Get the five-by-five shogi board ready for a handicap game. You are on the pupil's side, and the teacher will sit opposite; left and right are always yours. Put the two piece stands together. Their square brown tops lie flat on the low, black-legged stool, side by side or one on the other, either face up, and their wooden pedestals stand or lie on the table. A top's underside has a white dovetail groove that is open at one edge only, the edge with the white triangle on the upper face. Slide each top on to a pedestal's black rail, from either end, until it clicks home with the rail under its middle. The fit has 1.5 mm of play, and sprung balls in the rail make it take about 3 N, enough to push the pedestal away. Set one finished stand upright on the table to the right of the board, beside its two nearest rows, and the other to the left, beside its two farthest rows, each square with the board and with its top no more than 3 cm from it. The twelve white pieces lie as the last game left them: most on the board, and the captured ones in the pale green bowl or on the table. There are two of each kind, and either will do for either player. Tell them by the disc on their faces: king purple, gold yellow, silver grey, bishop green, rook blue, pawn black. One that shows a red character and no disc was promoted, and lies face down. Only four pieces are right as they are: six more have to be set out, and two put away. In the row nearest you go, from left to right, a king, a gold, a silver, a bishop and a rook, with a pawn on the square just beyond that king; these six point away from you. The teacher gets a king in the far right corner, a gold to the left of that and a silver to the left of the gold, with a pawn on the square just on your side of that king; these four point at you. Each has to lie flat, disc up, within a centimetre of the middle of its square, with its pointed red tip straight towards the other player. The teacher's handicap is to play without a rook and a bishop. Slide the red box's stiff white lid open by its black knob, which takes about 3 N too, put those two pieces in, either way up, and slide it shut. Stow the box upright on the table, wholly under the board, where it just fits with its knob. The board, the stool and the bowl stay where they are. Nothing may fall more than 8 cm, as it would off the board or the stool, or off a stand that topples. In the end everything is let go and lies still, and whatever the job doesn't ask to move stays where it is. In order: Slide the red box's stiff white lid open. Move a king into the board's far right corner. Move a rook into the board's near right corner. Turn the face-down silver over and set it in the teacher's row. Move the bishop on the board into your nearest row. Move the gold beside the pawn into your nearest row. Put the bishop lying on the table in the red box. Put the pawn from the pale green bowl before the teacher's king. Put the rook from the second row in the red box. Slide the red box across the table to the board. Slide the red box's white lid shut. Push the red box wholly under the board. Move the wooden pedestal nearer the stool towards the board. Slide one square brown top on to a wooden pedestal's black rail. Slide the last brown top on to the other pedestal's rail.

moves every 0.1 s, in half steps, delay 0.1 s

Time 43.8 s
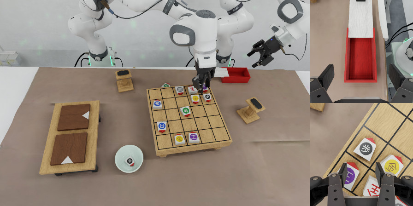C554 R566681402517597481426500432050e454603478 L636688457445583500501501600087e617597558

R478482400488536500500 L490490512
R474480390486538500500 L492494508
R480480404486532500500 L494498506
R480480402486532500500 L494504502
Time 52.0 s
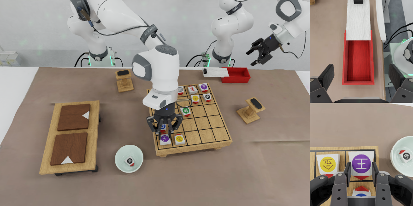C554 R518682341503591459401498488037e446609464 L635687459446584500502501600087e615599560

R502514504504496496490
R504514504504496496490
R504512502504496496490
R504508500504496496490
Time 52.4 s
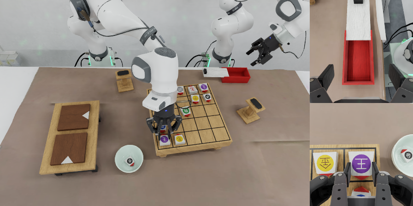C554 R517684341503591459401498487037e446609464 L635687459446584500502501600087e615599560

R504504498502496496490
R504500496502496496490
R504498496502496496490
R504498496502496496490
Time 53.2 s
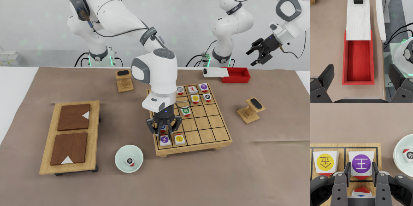C554 R518685341505591460401499486037e445609464 L635687459446584500502501600087e615599560

hold
hold
hold
hold
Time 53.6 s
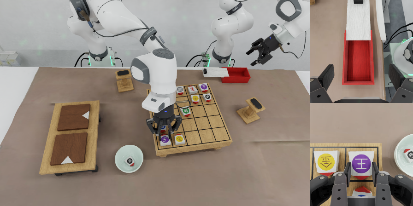C554 R518685342505592460401500486037e445609464 L635687459446584500502501600087e615599560

R500500496500500500514
R500500496500500500512
R500500496500500500512
R500498496500500500507
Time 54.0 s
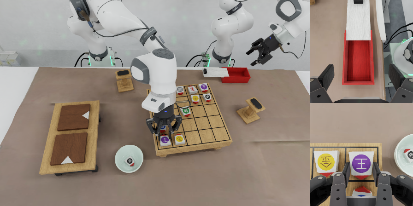C554 R518685342505592460401500486045e445609464 L635687459446584500502501600087e615599560

hold
hold
hold
hold
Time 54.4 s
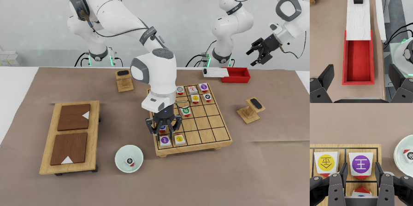C554 R518685341506591460401500486048e445609464 L635687459446584500502501600087e615599560

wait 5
R500478500
R500452500
R498450516514504502508
R496458532526506504508
R498478546538508504508
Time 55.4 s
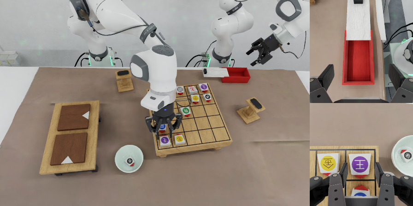C554 R517680342505593463401500487052e445609464 L635687459446584500502501600087e615599560

R502494546538508502500
R508508532532508502500
R508516522528506502493
R508516518524506500493
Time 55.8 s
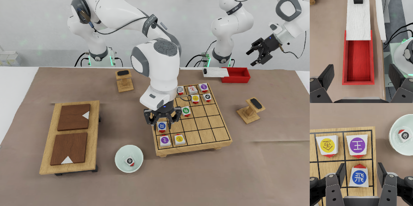C554 R515678349501598481400500491056e447612462 L635687459446584500502501600087e615599560

R508512516522506500493
R506506514520506500500
R504502510514504500500
R506502510512504500500
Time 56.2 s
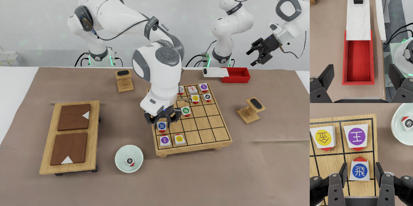C554 R515680352500600493400500494049e449618458 L635687459446584500502501600087e615599560

R504502512514504500500
R504502514514504502500
R506500506508504500500
R508500500
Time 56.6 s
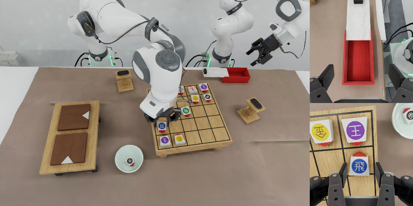C554 R515680355500600500400500495049e450622455 L635687459446584500502501600087e615599560

R506502498
hold
R502498502
hold
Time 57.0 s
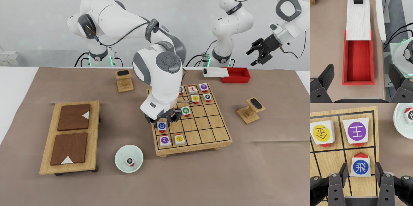C554 R516681354500600500400500495049e451624454 L635687459446584500502501600087e615599560

hold
hold
hold
hold
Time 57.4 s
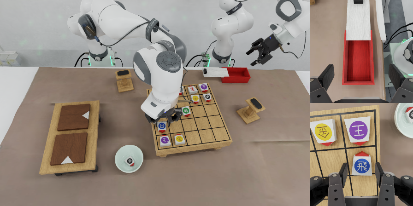C554 R516680355501600501400501495049e451624454 L635687459446584500502501600087e615599560

hold
hold
hold
R496498500
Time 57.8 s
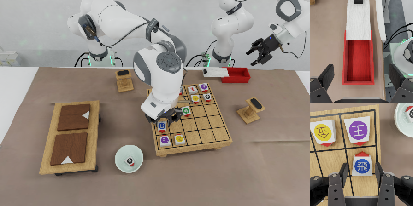C554 R516680355501600501400501496049e451624454 L635687459446584500502501600087e615599560

R496512498
R496526498
R496540498
R496548498
R496538500
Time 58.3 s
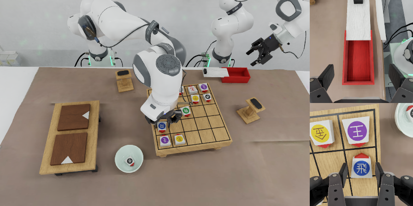C554 R516683354501600501400501496049e451625454 L635687459446584500502501600087e615599560

R496524502
R496510502
R496504502
R496502502
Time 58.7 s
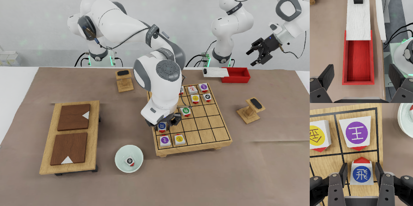C554 R516687354501600502400501496049e451625454 L635687459446584500502501600087e615599560

R494502504
R492502508500500504460
R492502510502500504460
R496502508502500502460
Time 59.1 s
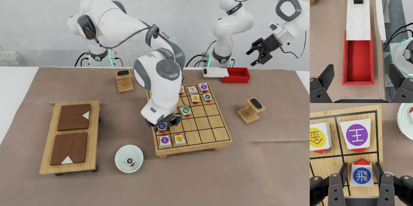C554 R516687354501600500400501496042e450624454 L635687459446584500502501600087e615599560

R498502506500500502465
R498502502500500500465
R498502500500500500465
hold
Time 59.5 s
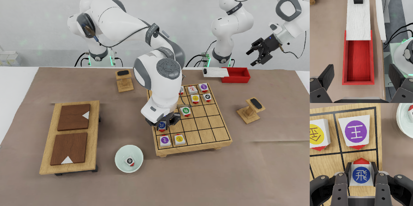C554 R515687355500600500400500496035e450623455 L635687459446584500502501600087e615599560

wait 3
R500478498
R500452498
R498440524500498500490
R494432552
